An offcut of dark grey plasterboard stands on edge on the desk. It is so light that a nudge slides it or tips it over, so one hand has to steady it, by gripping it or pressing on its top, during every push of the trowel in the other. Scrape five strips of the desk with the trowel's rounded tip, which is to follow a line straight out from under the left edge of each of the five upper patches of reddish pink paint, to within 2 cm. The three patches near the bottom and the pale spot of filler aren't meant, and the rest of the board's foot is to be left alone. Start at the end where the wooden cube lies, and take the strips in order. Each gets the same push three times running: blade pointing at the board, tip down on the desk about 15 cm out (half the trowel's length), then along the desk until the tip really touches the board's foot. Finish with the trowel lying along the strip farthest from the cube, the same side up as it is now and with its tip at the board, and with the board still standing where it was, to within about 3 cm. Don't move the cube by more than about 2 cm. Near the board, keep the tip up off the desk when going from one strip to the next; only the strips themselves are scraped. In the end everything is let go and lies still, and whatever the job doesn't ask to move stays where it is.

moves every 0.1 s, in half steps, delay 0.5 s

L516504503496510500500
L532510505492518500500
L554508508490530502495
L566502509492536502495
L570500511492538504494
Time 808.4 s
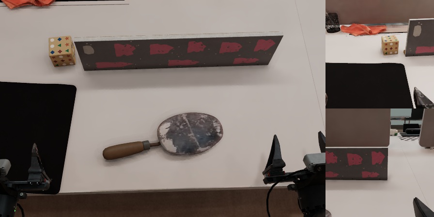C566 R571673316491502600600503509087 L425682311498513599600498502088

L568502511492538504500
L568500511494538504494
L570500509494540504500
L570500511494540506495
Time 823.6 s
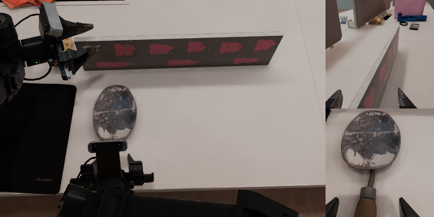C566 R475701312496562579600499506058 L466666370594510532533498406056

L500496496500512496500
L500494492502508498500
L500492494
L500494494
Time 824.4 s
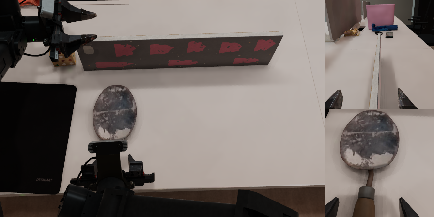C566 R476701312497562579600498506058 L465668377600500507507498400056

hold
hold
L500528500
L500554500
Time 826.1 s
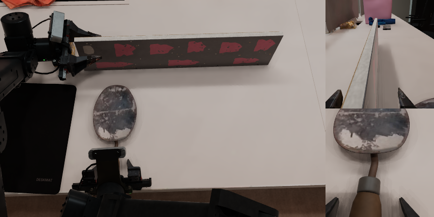C566 R474713312498561579600497505051 L465688376600499505505497400049

R500502500500500500505 L500502498498500500487
R498486502
R498468504
R500460506500500500490
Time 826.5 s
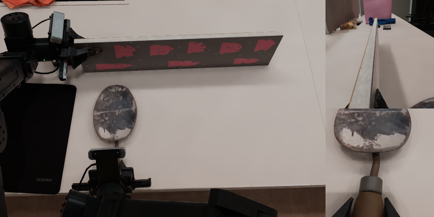C566 R474713312498561579600497505028 L465688376600499505505499400013

R500454508
R498446508
R498442504506502504490
R498444502506502504490
R500450502506502502490
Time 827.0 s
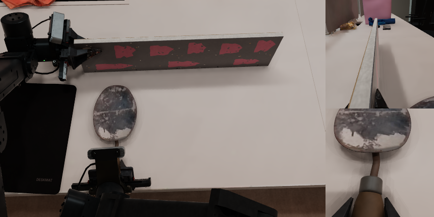C566 R474712312498562579600496506028 L465688376600499505505500400013

R498456504506502504490
R498460504508502504490
R498458504508502504490
R498456504508502504490
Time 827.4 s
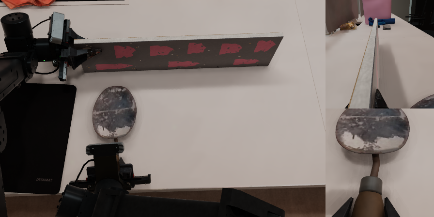C566 R474707312498564577600496506028 L465688376600499505505500400013

R498456504508502504490
R498462506508502504490
R500468506508502504490
R500472508508504506490
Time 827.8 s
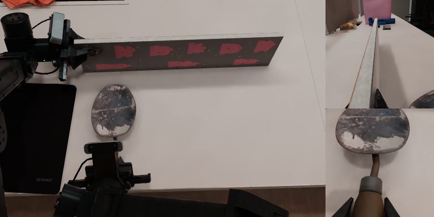C566 R474703311498564577600495507028 L465688376600499505505500400013

R498472508508504506490
R500474508508502504490
R500474508508502504490
R498478506508502504490
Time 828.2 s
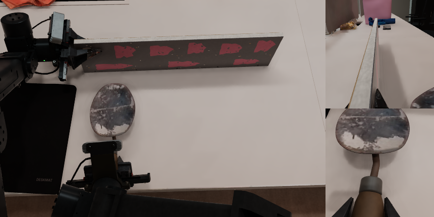C566 R474701311498564576600495507028 L465688376600499505505500400013

R500484506508502502490
R500490504
R500492504
hold
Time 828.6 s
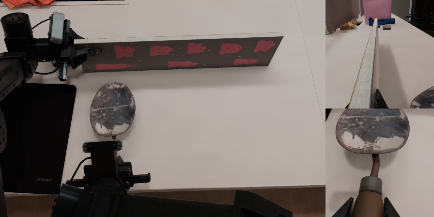C566 R474700311497564577600496506028 L465688376600499505505499400013

hold
hold
hold
hold
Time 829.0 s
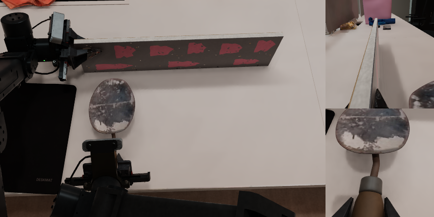C566 R474698312497562578600497506028 L465688376600499505505499400013

hold
R505488474494500500490
R508476448488500497490 L500500498504500500490
R512470414480500499490
R515474397474500499490
R521518391470502497490
R523554397472502497490
R519586427478504495490
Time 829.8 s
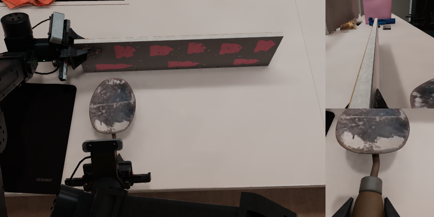C566 R474695310498562578600497506028 L465688376600499505505499400013

R514600455486504495490
R506570498492502498506
R503534528494502498500
R501516558492502498500
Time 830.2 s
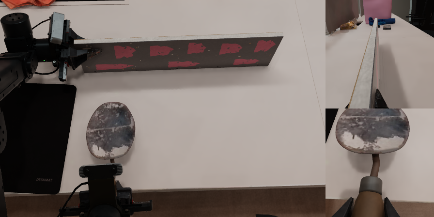C566 R475691292496570571600499507028 L465688376600499505505499400013

R503516574492500494500
R500516584490498494500
R496516584490496496500
R492518582488494497500
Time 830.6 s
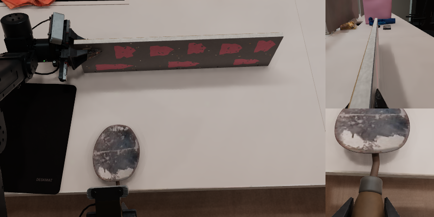C566 R477703287497573569600499505028 L465688376600499505505500400013

R492520580488494497500
R489522558488494497500
R490524538490494498500
R490524510488494497500
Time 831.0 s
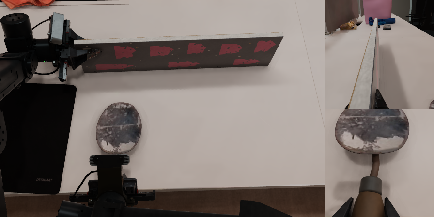C566 R477702304499572569600499503028 L465688376600499505505500400013

R492522496488494499500
R493522488488494501500
R495524486488496501500
R495522486488496499500
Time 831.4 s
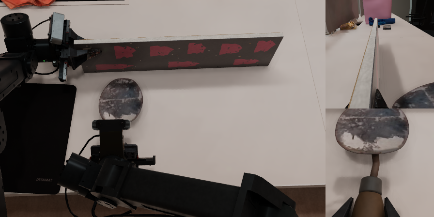C566 R477702320500572569600498502028 L465688376600499505505500400013

R495522486488496499500
R497522486488496499500
R496518490490496500500
R498512494494498500500
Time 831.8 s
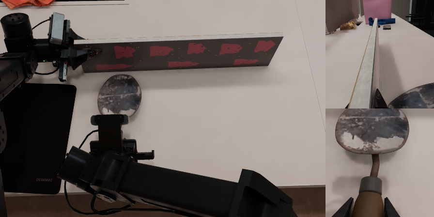C566 R476702322500572569600497503028 L465688376600499505505500400013

R500508496
R500504498
hold
hold
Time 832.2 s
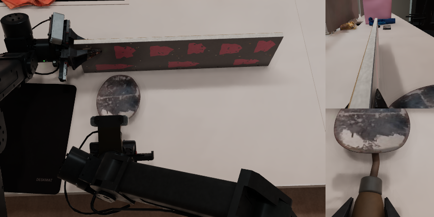C566 R476703321499574567600498504028 L465688376600499505505500400013

hold
R499500518
R498500534
R497498528500500502490
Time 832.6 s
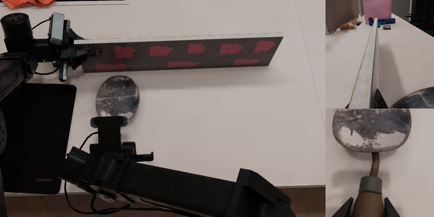C566 R476705321499576566600498505028 L465688376600499505505500400013

R499494516
R498492508
R496494506
R498494506
R498462496
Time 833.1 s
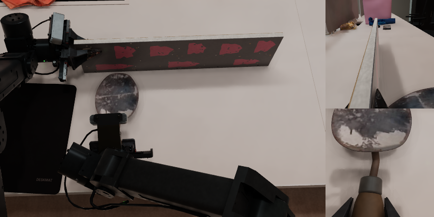C566 R475705323499576565600497506028 L465688376600499505505501400013

R497432482
R505426444
R506432408508502502490
R509458390508502500490
R517476391510506498490
R521498399510508498490
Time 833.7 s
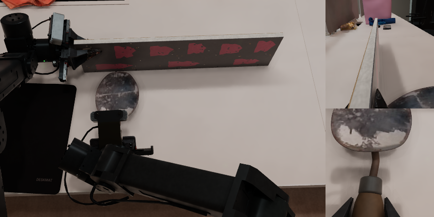C566 R476704323499577563600497506028 L465688376600499505505501400013

R520510403512508501490
R515542431510506500490
R512570454508506500490
R506552500504506500506
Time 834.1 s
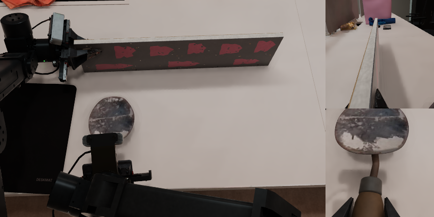C566 R475696303496579562600498509028 L465688376600499505505501400013

R505522532
R501498570
R500496594
R499494608
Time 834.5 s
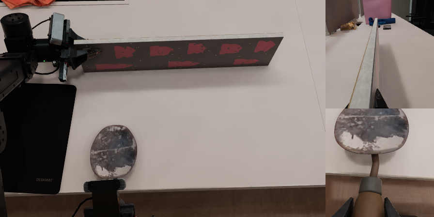C566 R476701286497576565600497508028 L465688376600499505505501400013

R497492612
R493490612
R491490608
R492494580
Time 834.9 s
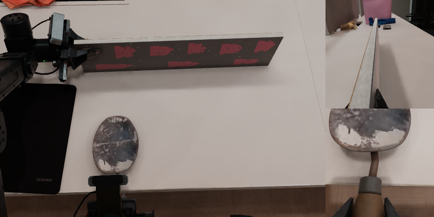C566 R477707293499576565600498504028 L465688376600499505505501400013

R494498554
R495498522502496500490
R496498508
R494496506
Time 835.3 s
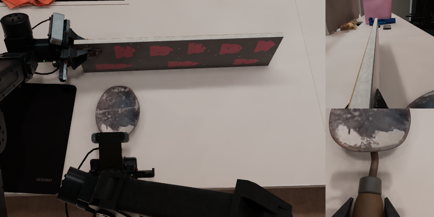C566 R476706315499576565600498503028 L465688376600499505505501400013

R494494506
R494494506
R496458496
R497422484
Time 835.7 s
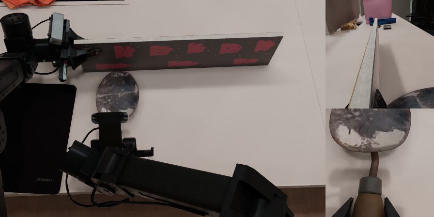C566 R476707323499576565600497505028 L465688376600499505505501400013

R505418444
R510432406
R515466383504504496490
R521482385506506496490
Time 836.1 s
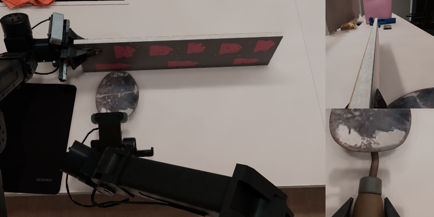C566 R475707323499576564600497506028 L465688376600499505505501400013

R525502395510508496490
R525514399510508498490
R521546425510508498490
R518572451506508498490
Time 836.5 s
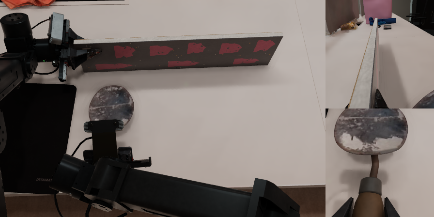C566 R474696314496577563600499508028 L465688376600499505505501400013

R512554497502506498506
R511524531
R507502570
R506500594
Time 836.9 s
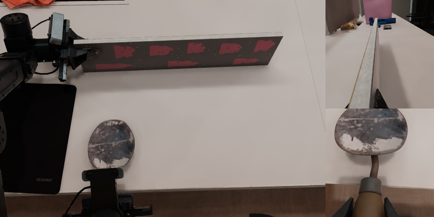C566 R475698289496576564600498508028 L465688376600499505505501400013

R503496606
R501494610
R497494608
R497496604
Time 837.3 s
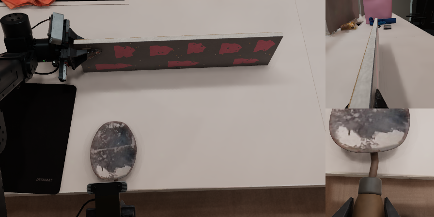C566 R476706289497576565600499506028 L465688376600499505505501400013

R497498576
R498500552
R499502520500498498490
R500500506
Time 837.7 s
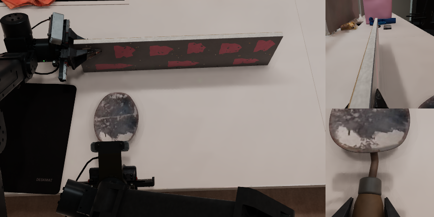C566 R476706310498576565600499504028 L465688376600499505505501400013

R500500504
hold
R498500504
R498454494
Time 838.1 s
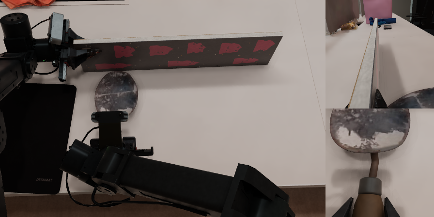C566 R475706324498576565600498505028 L465688376600499505505501400013

R501408484
R524406449
R542422414
R569456401504504494490
R590476410506506494490
R600488422508508496490
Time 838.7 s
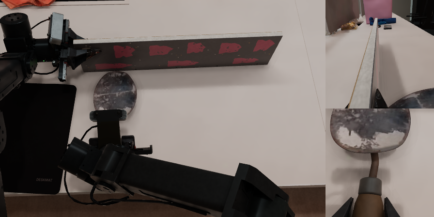C566 R475703324498577564600498506028 L465688376600499505505501400013

R597494432512508499490
R573514433512508499490
R551530434510508500490
R530560451510506500490
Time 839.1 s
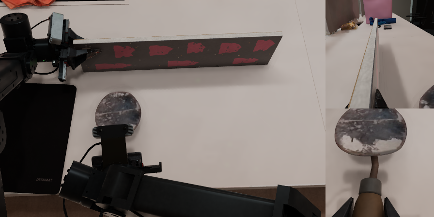C566 R481692307495578562600499509028 L465688376600499505505501400013

R518580467510506500490
R510558498502504498506
R509524526
R505502562
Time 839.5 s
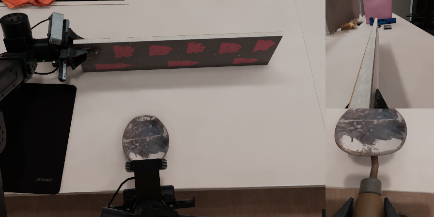C566 R496695292497578563600498508028 L465688376600499505505501400013

R506500580
R504498590
R502498594
R498496594
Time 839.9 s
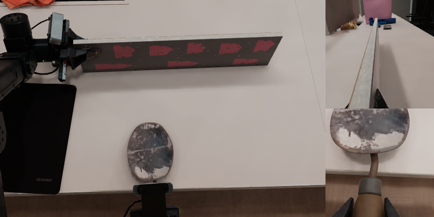C566 R498706288497575566600499506028 L465688376600499505505500400013

R496496592
R499500568
R500502546
R499504518
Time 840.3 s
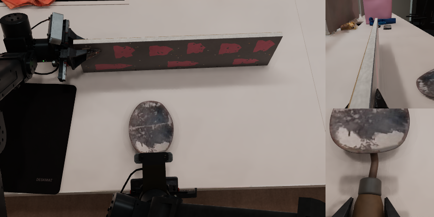C566 R498706304497576565600499505028 L465688376600499505505500400013

R500502504
R500502494
R500502494
R500504494
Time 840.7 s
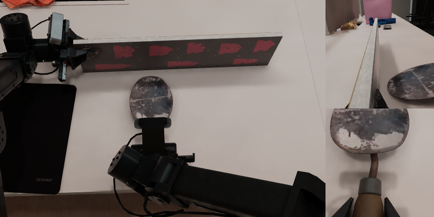C566 R497705320498575566600499504028 L465688376600499505505500400013

R500504494
R502502494
R502502494
R502502496
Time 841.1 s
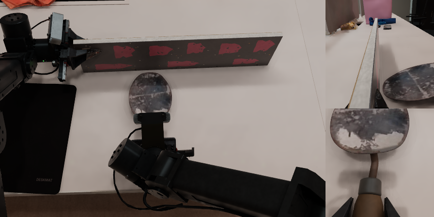C566 R497705323498575566600498506028 L465688376600499505505500400013

hold
hold
hold
R501502514
R501502530
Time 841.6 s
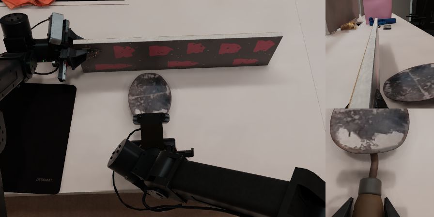C566 R497705323498575566600498506028 L465688376600499505505500400013

R499500524500500502490
R497498514
R498496508
R498496506
R496496506
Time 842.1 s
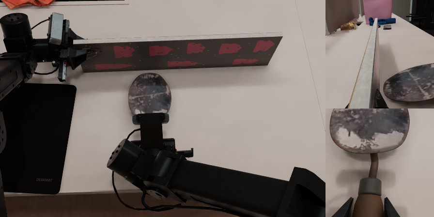C566 R497706324498576565600497506028 L465688376600499505505500400013

R500460496
R503426486
R508422446
R508436410
R513468388506502498490
R519484391506506496490
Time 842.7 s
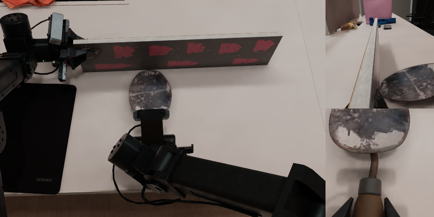C566 R497706325498577564600497506028 L465688376600499505505501400013

R521504397508508496490
R521516399510508498490
R519546429510508500490
R516572455506508500490
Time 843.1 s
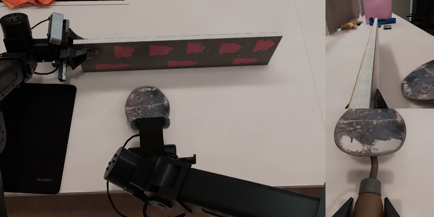C566 R497695312495578563600499509028 L465688376600499505505501400013

R510554500502506498505
R509522530
R503502568
R502500590
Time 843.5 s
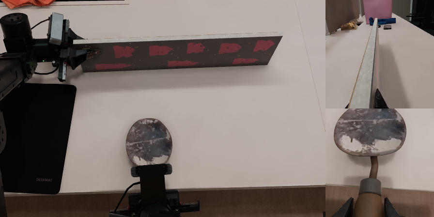C566 R498697291496577564600498508028 L465688376600499505505501400013

R499498606
R495498610
R491496608
R491494604
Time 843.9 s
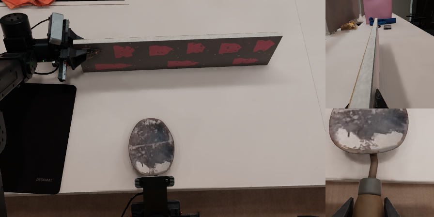C566 R499705292498576565600499505028 L465688376600499505505501400013

R492496578
R494498554
R493500524502496500490
R496500508
